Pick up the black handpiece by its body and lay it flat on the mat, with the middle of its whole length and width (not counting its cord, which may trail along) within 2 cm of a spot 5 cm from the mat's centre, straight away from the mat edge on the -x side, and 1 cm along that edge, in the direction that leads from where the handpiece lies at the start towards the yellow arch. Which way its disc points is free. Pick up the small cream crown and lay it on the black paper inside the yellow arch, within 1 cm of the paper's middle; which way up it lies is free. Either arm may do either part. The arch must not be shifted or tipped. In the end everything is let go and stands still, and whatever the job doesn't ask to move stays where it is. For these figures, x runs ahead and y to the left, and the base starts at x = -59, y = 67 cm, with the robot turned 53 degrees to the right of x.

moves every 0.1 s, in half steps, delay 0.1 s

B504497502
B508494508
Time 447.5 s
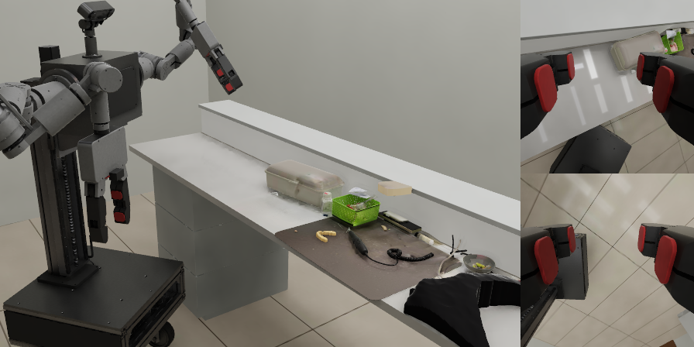C520 R388682620500600501472500404106e347603577 L469623838553583482521467408106e414577906 E500539

L496502501 B512491512
B515489514
B516489516
B516489516
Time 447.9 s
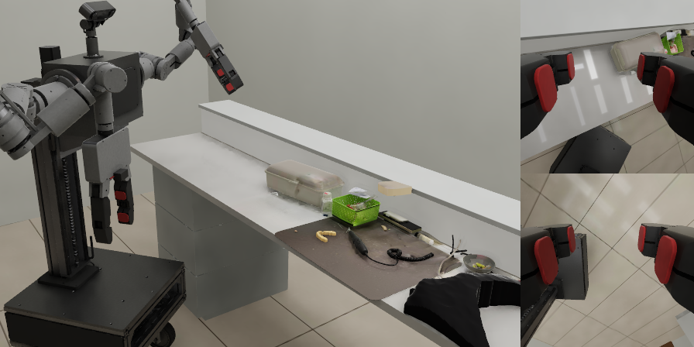C520 R393682618500600500474500404106e352603575 L470623837554583483523467409106e414577905 E500539

B516489516
B516488517
B516488517
B517488517
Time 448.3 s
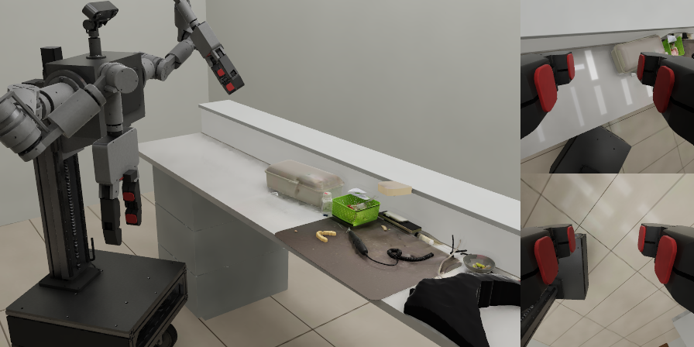C520 R399682617500600500476500403106e359603572 L470623837554583485525467409106e413577903 E500539

B517488517
B517488517
B516488517
B516488517
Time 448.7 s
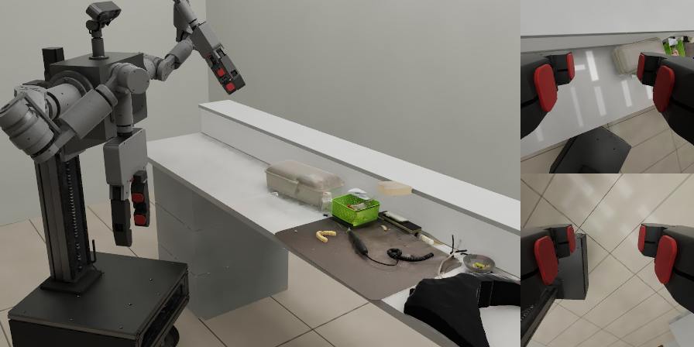C520 R406682615500600500479500402106e368603568 L471623837555583486528467410106e411577902 E500539

B516488517
B516488517
B516488517
B516488517
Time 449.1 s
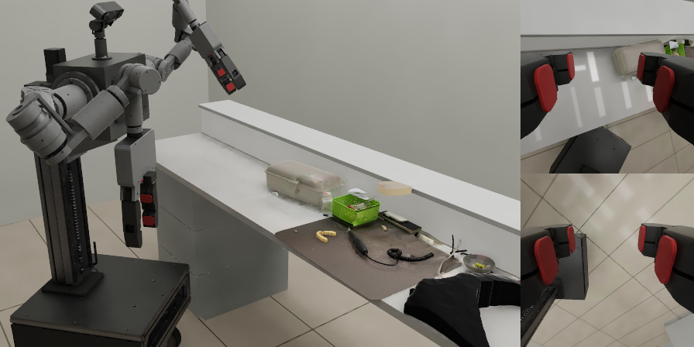C520 R414682613500600500482500402106e377603565 L471623837555583488531467411106e409577900 E500539

B516488517
B516488517
B516489517
B516489517
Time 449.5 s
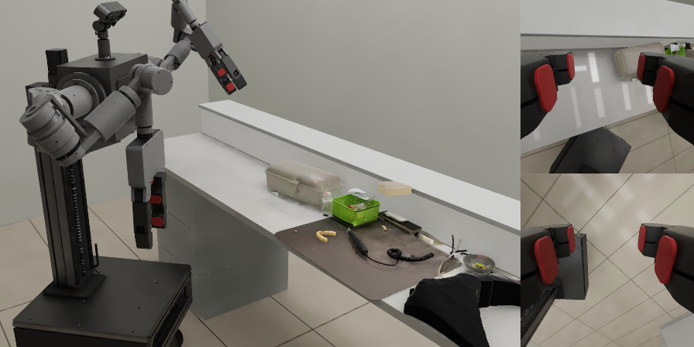C520 R421682611500600500485500401106e386603563 L471623837555583490534467412106e408577898 E500539

B516489517
B516488517
B516488517
B516488517
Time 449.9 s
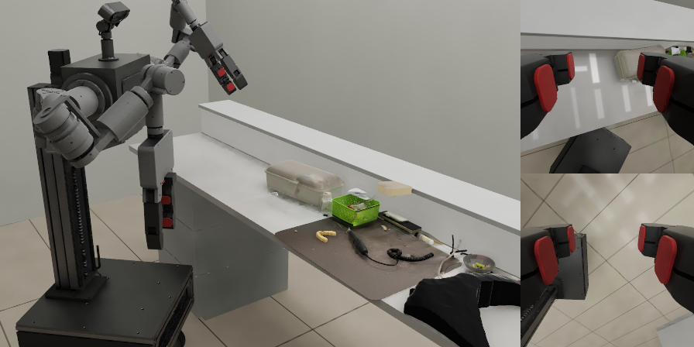C520 R427682610500600500488500401106e393603561 L472623838556583491536467413106e407577896 E500539

B516488517
B516488517
B516488517
B516488517
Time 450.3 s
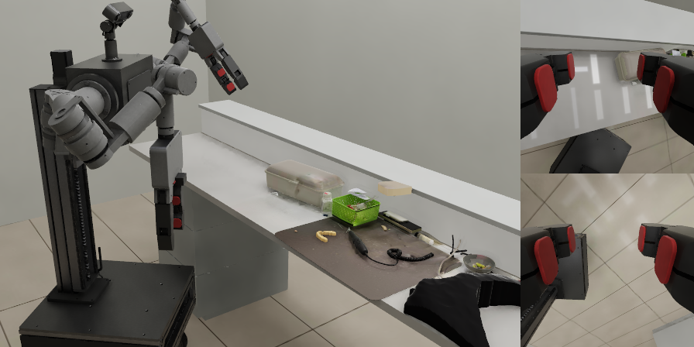C520 R435682609500600500491500400106e402603559 L472623838556583493538467414106e405577894 E500539

B516488517
B516488517
B517488517
B517488517
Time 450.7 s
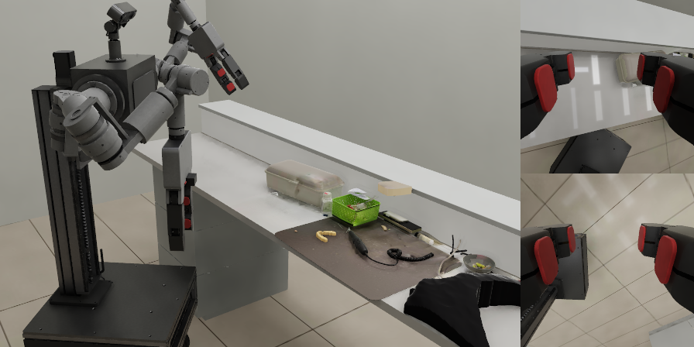C520 R442682608500600500494500400106e411603557 L472623838556583495541467415106e404577893 E500539

B516488517
B516488517
B516488517
B516488517
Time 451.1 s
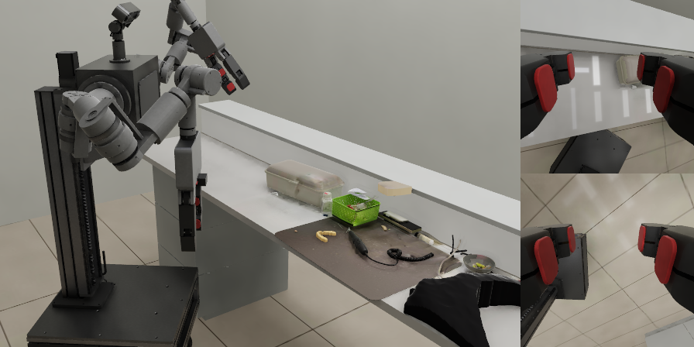C520 R450682607500600500497500400106e421603555 L473623838556583497544467416106e403577890 E500539

B516488517
B516488517
B516488517
B516488517
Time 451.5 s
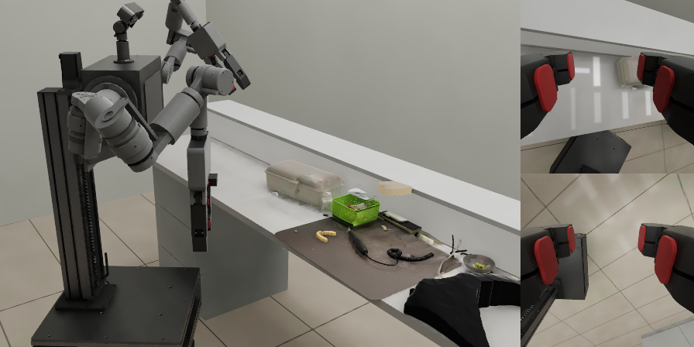C520 R457682607500600500500500400106e430603554 L473623838556583498546467418106e401577888 E500539

B516488517
B516488517
B516488517
B516488517
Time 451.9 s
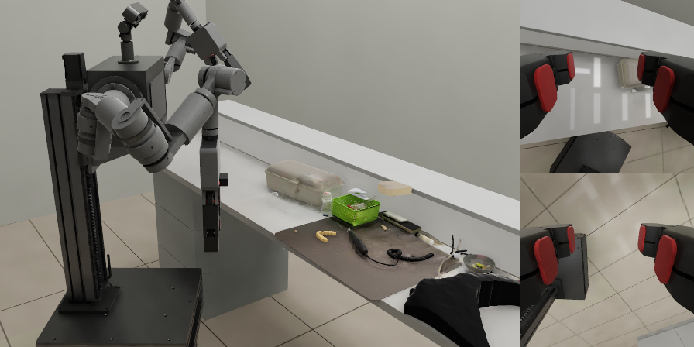C520 R464682607500600500503500400106e437603553 L474623838556583500548467419106e400577887 E500539

B516488517
B516488517
B516488517
B516488517
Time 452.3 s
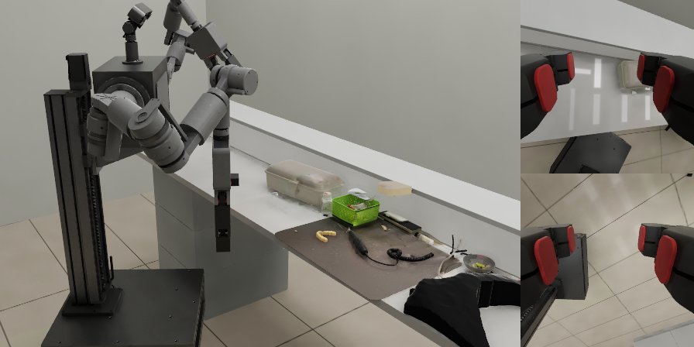C520 R472682607500600500506500400106e447603552 L474623839556583502551467421106e399577884 E500539

B516488517
B516488517
B516488517
B516488517
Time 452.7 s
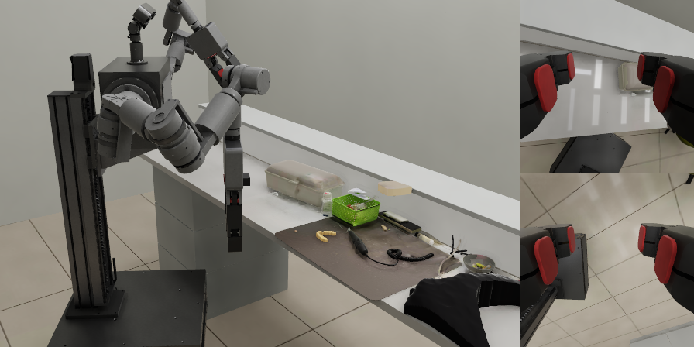C520 R479682607500600500509500400106e456603551 L474623839556583503554467422106e398577882 E500539

B516488517
B516488517
B516488517
B516488517
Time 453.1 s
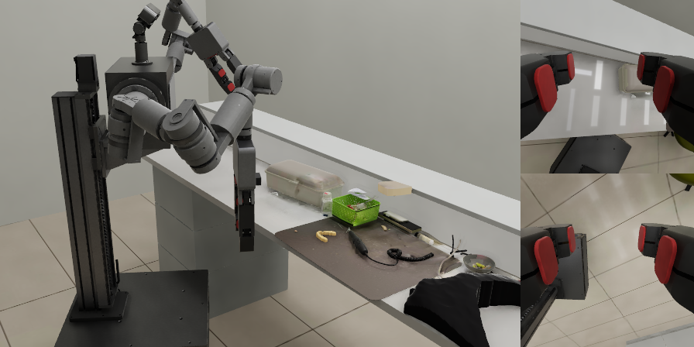C520 R486682607500600500512500401106e464603551 L475623839556583505556467424106e397577880 E500539

B516488517
B516488517
B516488517
B515488517
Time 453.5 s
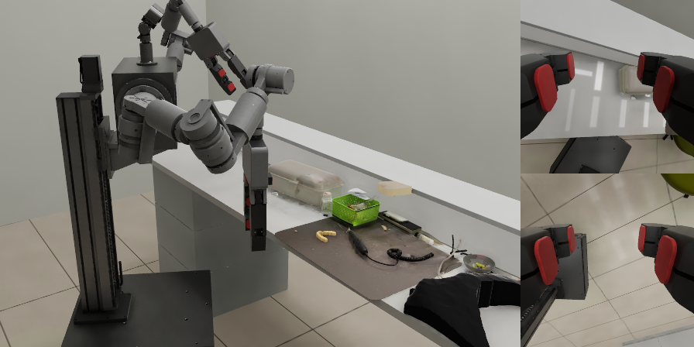C520 R493682608500600500515500401106e473603551 L475623839556583506558467425106e397577878 E500539

B515488517
B515488517
B516488517
B516487517
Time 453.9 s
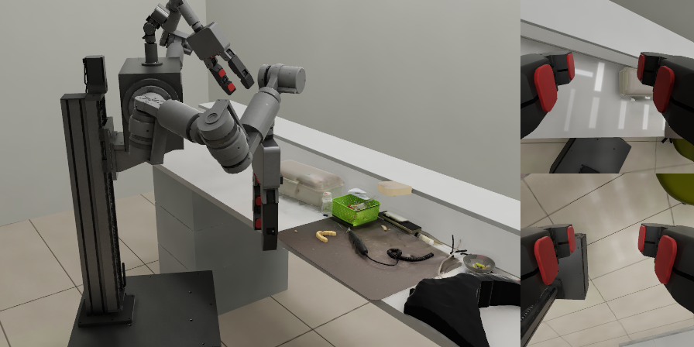C520 R500682609500600500518500402106e482603551 L475623839556583508560467427106e396577876 E500539

B516487517
B516487517
B516488517
B516488517
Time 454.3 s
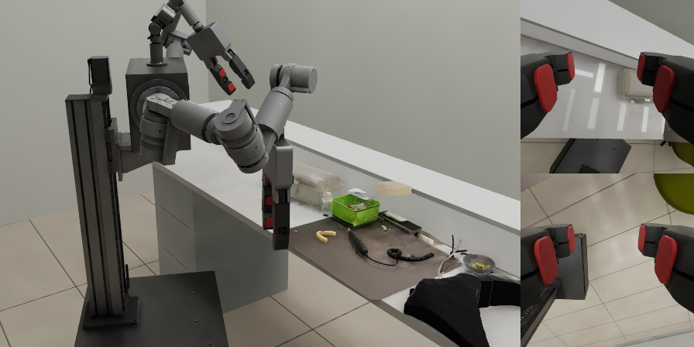C520 R509682610500600500521500402106e492603552 L476623839555583510562467429106e395577873 E500539

B516488517
B516488517
B516488517
B515488517
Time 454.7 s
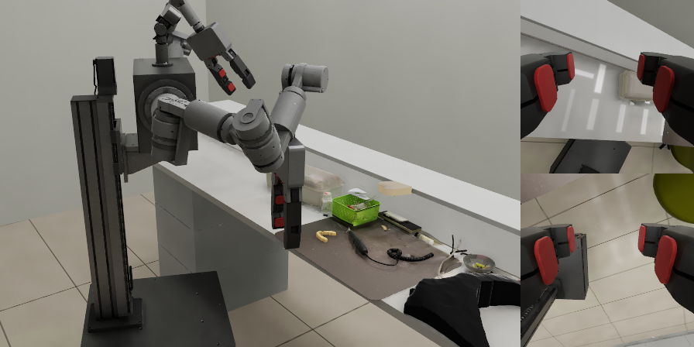C520 R515682611500600500524500403106e500603553 L476623840555583511564467431106e394577871 E500539

B515488517
B515488517
B516488517
B516488517
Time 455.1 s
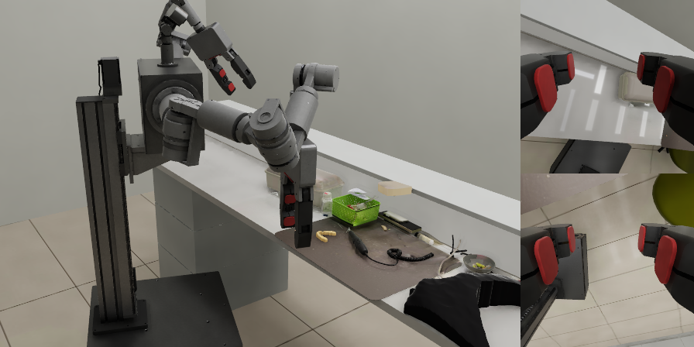C520 R523682613500600500527500404106e510603554 L476623840555583513567467433106e394577869 E500539

B516488517
B516487517
B516487517
B515487517
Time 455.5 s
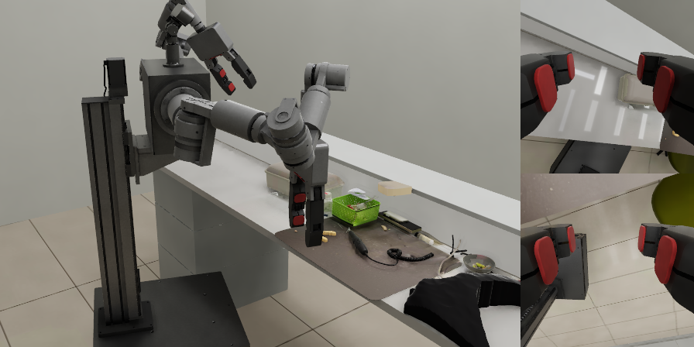C520 R529682614500600500529500404106e518603555 L477623840554583515568467435106e393577867 E500539

B515488517
B515488517
B516488517
B516488517
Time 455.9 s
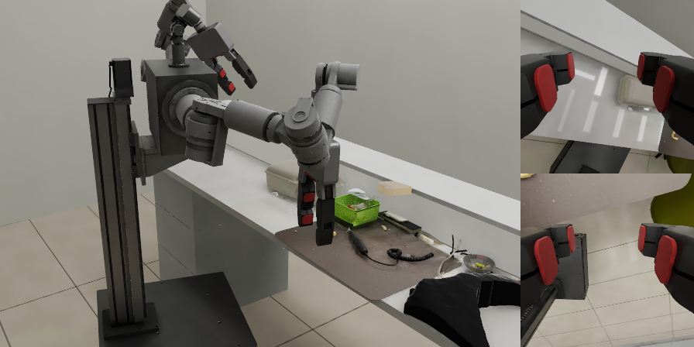C520 R536682616500600500532500405106e527603556 L477623840554583516570467437106e393577865 E500539

B516488517
B516488517
B516488517
B516488517
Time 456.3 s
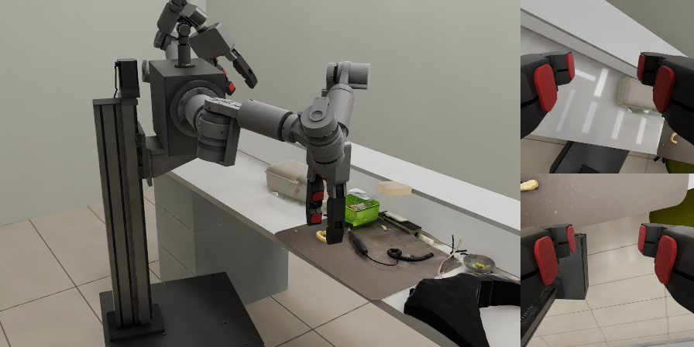C520 R544682618500600500535500406106e537603558 L477623840553583518572467439106e392577862 E500539

B516488517
B512491512
B508494508
B504497505
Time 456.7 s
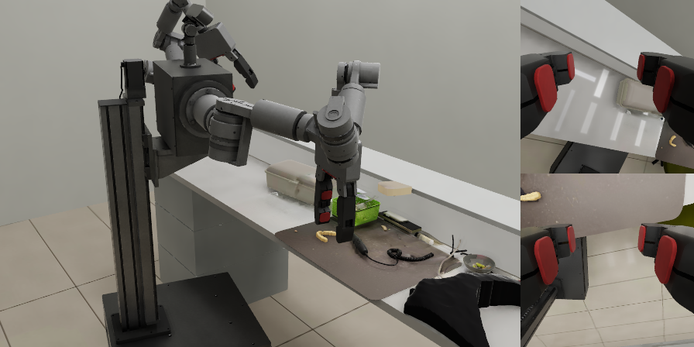C520 R549682620499600500538500407106e543603560 L478623840553583519574467441106e392577860 E500539

hold
hold
hold
hold
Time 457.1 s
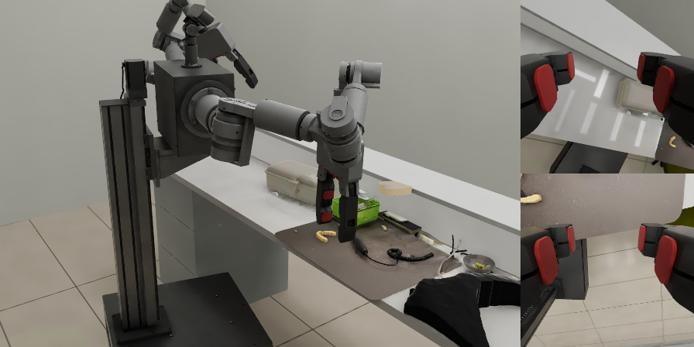C520 R551682620499600500538500408106e545603561 L477623840553583520574467442106e392577859 E500539

hold
R503500503500502500500e501500503
R512502509501510498500e504504508
R524502515501520496500e507508515
R534504523501530496500e512512524
R540506530502538494500e516516532
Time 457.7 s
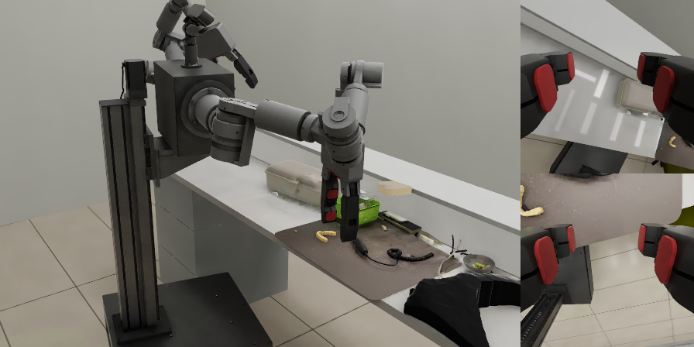C520 R554682623501600501528501404106e546604563 L477623840553583520574467442106e392577859 E500539

R544508536502544494500e516520538
R549510540504552495500e518524543
R550510542504558495500e517528547
R546514543505560498500e515528551
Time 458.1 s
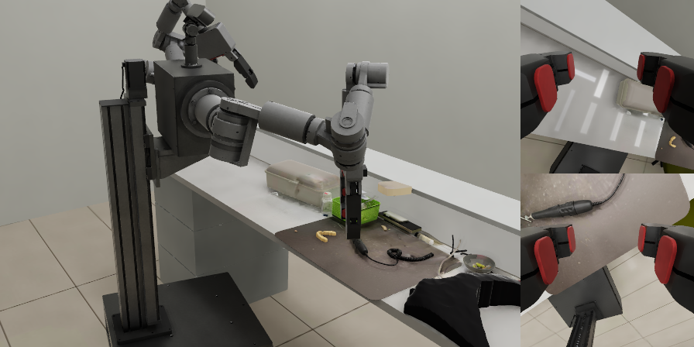C520 R564684631506600502492503400106e550609571 L477623840553583520574467442106e392577859 E500539

R543516546504564500500e512532554
R537520544504566501500e511532557
R531522543504566501500e508534554
R524524539504566501500e504536553
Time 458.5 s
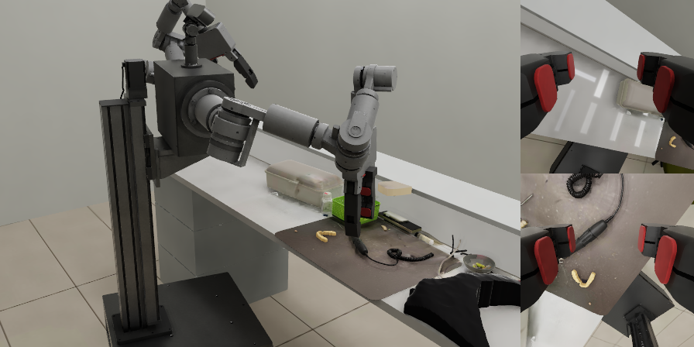C520 R574688641507600503440506420106e552616584 L477623840553583520574467442106e392577859 E500539

R517526534503564503500e501536549
R510528531502562505500e497532548
R503528527502558507500e496530545
R499526521500550506500e495526541
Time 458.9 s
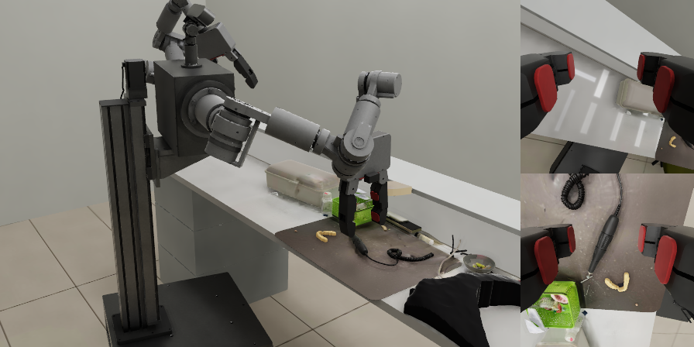C520 R577693647505600502413505451106e552622593 L477623840553583520574467442106e392577859 E500539

R497522518498542506500e495522537
R494518515499534504500e495518530
R494514511499526504500e495514519
R496508505499516502500e498508510
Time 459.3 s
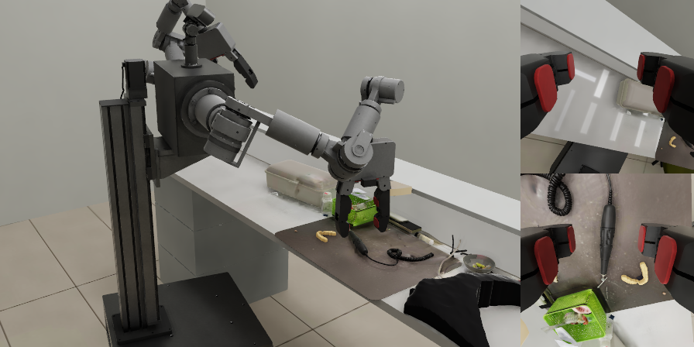C520 R576697651501600501402501479106e552627600 L477623840553583520574467442106e392577859 E500539

R499504502e499504502
hold
hold
hold
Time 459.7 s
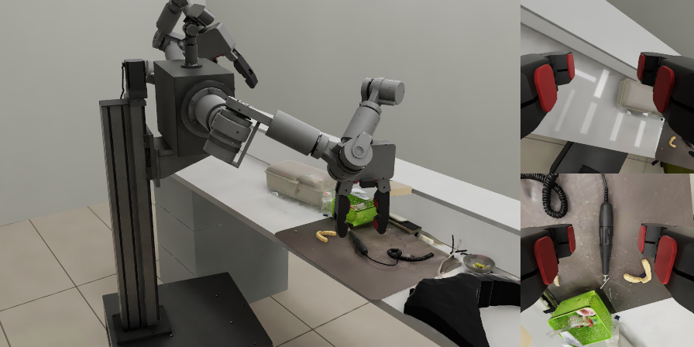C520 R576698651500600500401501484106e551628601 L477623840553583520574467442106e392577859 E500539

hold
R499510502
R498520506
R498524506
R498522506e500498487
R499514504e504490484
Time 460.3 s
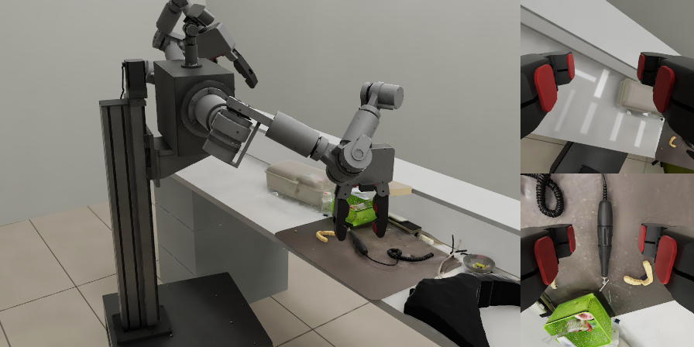C520 R575702652500600500401500484106e551629601 L477623840553583520574467442106e392577859 E500539

R499512502
R500516500
R500516500
R500514500
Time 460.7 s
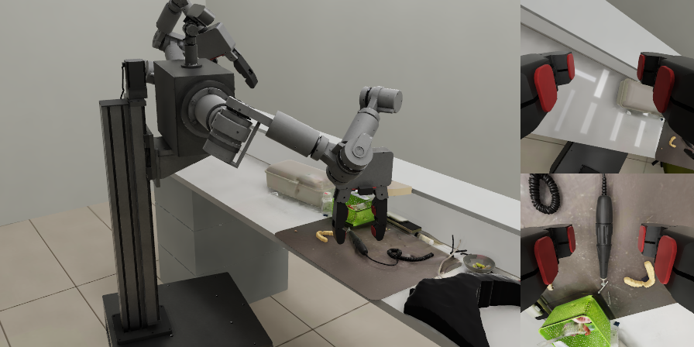C520 R575705653500600500401500484106e550629599 L477623840553583520574467442106e392577859 E500539

R500512500
R500512500e502494488
R500512500e502490488
R499508502
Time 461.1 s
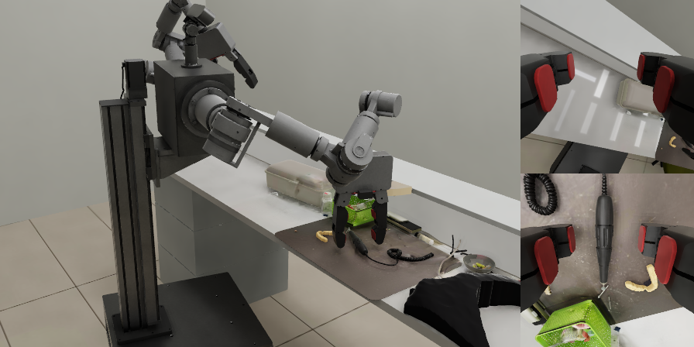C520 R575708653501600500401501484106e550630597 L477623840553583520574467442106e392577859 E500539

R500508500
R500508500
R500508500
R500508500
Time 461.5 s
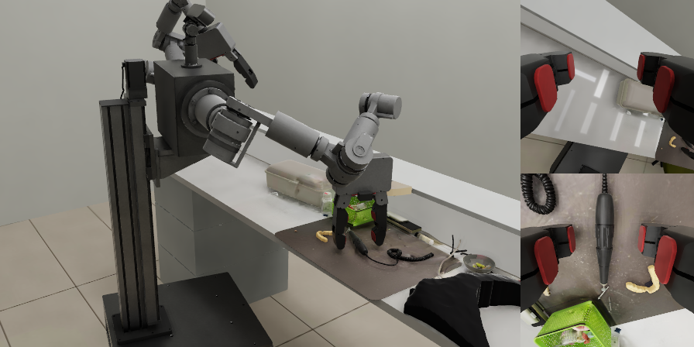C520 R575709653501600500401501484106e550630597 L477623840553583520574467442106e392577859 E500539

R500506500
hold
R500504500
R500506500
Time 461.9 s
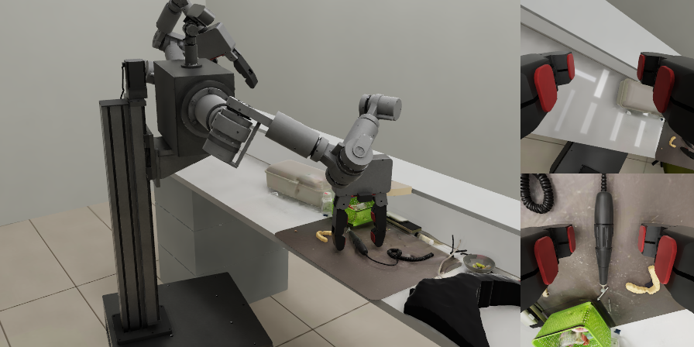C520 R575711653500600501401500484106e550630597 L477623840553583520574467442106e392577859 E500539

R500504500
R500504500e503492493
R500506500e503492493
R500504500
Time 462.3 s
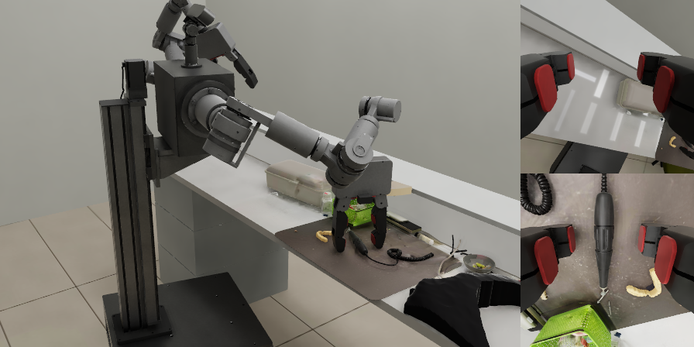C520 R575712653501600500401501484106e550630596 L477623840553583520574467442106e392577859 E500539

R500502500
R500504500
R500506500
R502504501
R500504500
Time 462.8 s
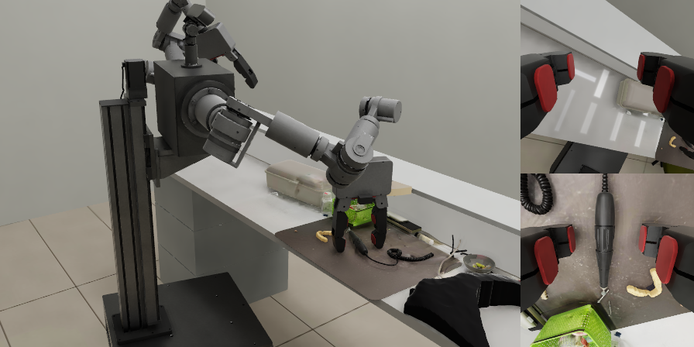C520 R575712653501600501401501483106e550630595 L477623840553583520574467442106e392577859 E500539

R500504500
hold
hold
hold
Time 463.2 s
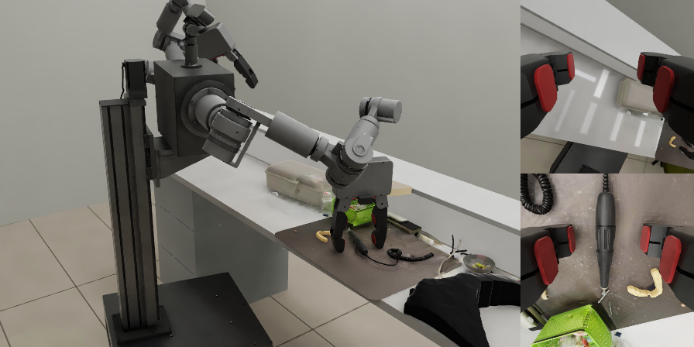C520 R575712653501600501401501483106e550630595 L478623840553583520574467441106e392577859 E500539

hold
hold
hold
hold
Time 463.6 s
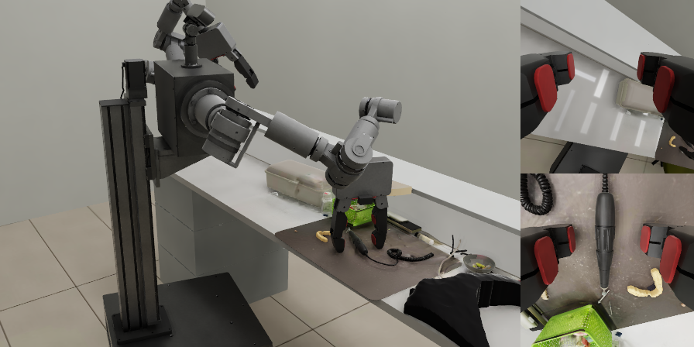C520 R575712653501600501401501484106e549630594 L478623840553583520574467441106e393577860 E500539

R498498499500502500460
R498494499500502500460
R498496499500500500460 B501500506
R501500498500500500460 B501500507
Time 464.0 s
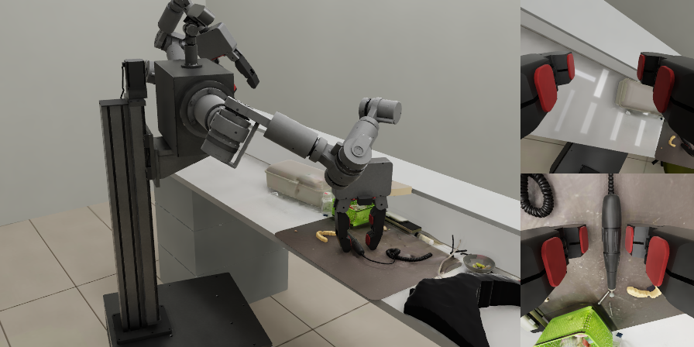C520 R574712651501600501401501486033e549630594 L479623840553583519573467441106e393577860 E500539

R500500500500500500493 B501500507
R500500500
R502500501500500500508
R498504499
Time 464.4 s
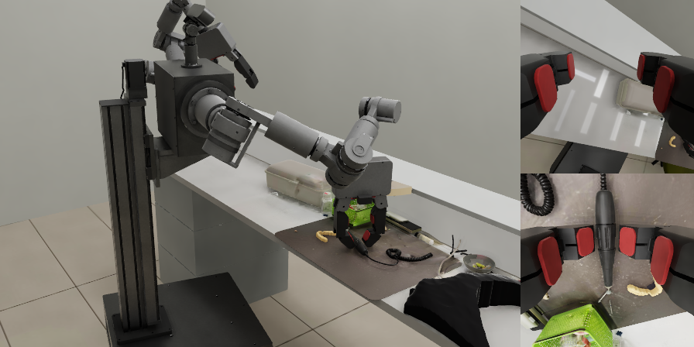C520 R575712653501600501401501485012e550630595 L478623840553583520574467441106e392577860 E500539

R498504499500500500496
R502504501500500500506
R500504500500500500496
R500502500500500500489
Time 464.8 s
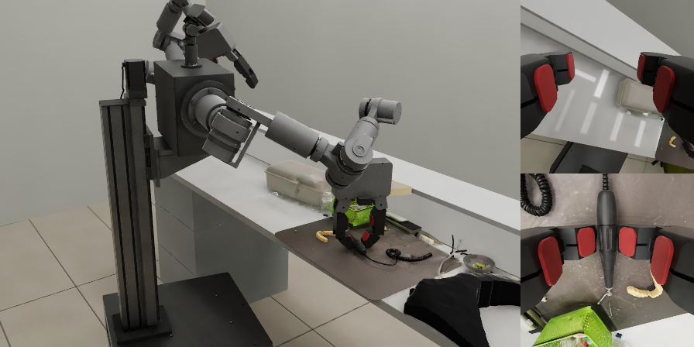C520 R575713653500600501401500485015e550630595 L477623840553583520574467441106e392577859 E500539

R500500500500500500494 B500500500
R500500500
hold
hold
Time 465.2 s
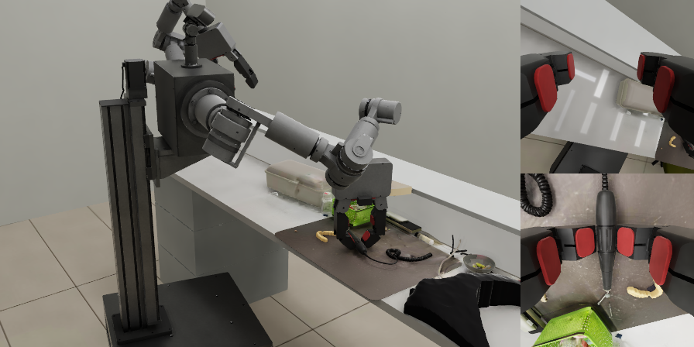C520 R575713653500600501401500485010e550630595 L477623840553583520574467441106e392577859 E500539

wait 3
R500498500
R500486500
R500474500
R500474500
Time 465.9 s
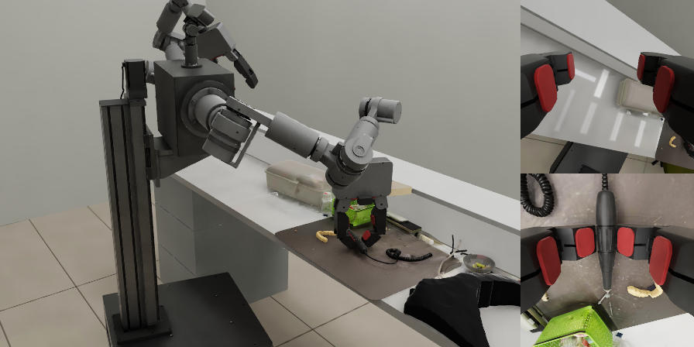C520 R575711652501600501401501485010e550629595 L477623840553583520574467441106e392577859 E500539

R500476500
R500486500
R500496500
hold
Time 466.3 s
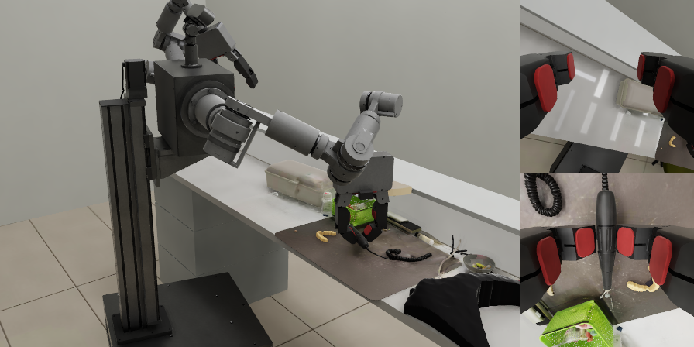C520 R576708652501600501401501485010e551627596 L477623840553583520574467441106e392577859 E500539

hold
R509500503497506501497
R521500508497512501497
R526500512500512500497
R528502510501514498497
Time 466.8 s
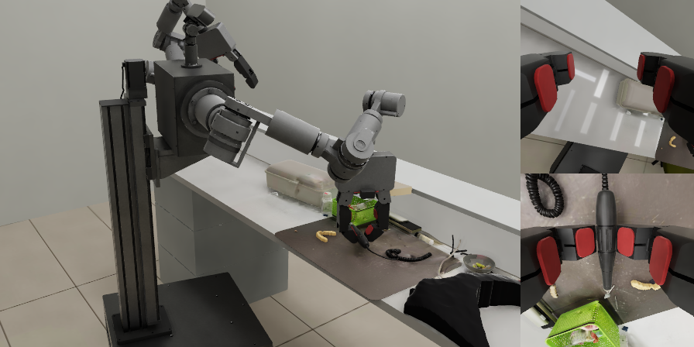C520 R578708653499600500400499491009e551626598 L478623840553583520574467441106e392577859 E500539

R528500510501514498497
R526500510500514500497
R515500506500508500497
R515500506500508500497
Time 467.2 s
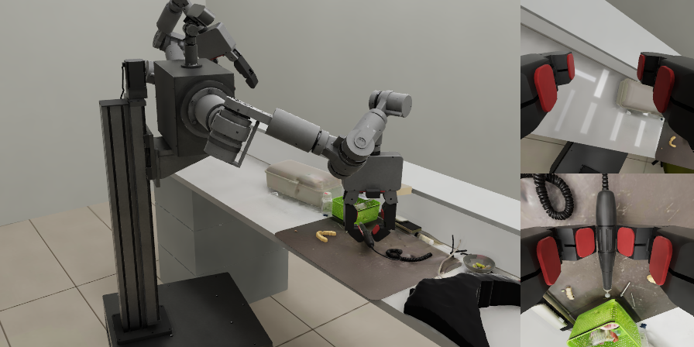C520 R583708655500600500400500500009e552625601 L478623840553583520574467441106e392577859 E500539

R523502508500512500497
R524506509500514500497
R523508508500514500497
R515514506500508500497
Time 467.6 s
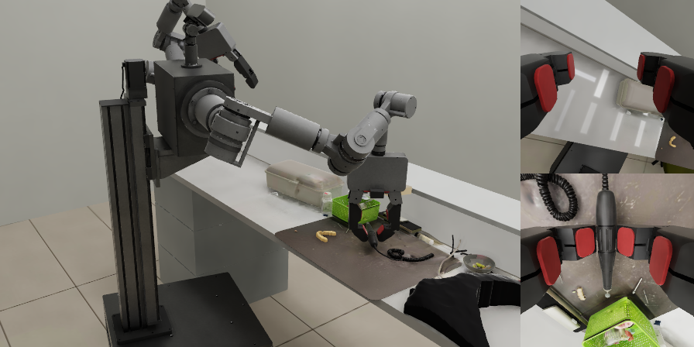C520 R587709657500600500401500511009e552624604 L478623840553583520574467441106e392577859 E500539

R509518503
R504516501
R500512500
R500508500
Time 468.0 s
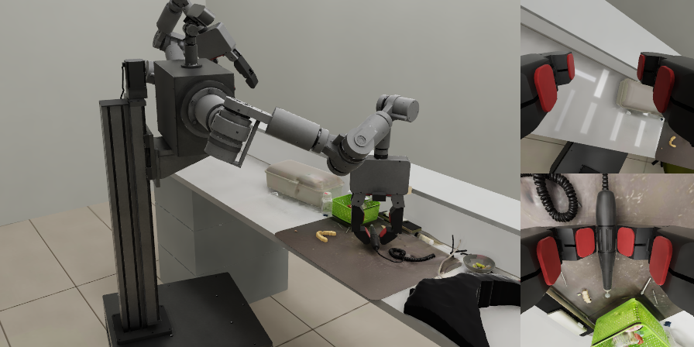C520 R588712657500600500401500512009e552625605 L478623840553583520574467441106e392577859 E500539

R502504501
R500502500500498500514
R500500500500498500513
R500496500500500500540
